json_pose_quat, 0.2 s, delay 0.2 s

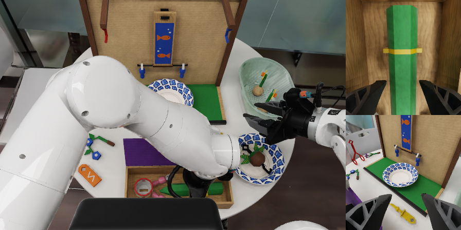R 387 -267 253, 67 58 -47, 65 -76 0, 37. L 263 -127 31, 3 0 -100, -100 0 -3, 42. Camera 3 -3 847, 53 -8 -84, -6 -100 6
{"right": {"position": [0.387, -0.267, 0.253], "rotation": [0.180, -0.805, -0.297, -0.481], "gripper": 0.037}, "left": {"position": [0.263, -0.127, 0.031], "rotation": [0.010, -0.708, 0.706, -0.012], "gripper": 0.042}}

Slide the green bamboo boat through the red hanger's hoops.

{"right": {"rotation": [0.179, -0.805, -0.298, -0.481]}, "left": {"rotation": [0.009, -0.708, 0.706, -0.012], "gripper": 0.000}}
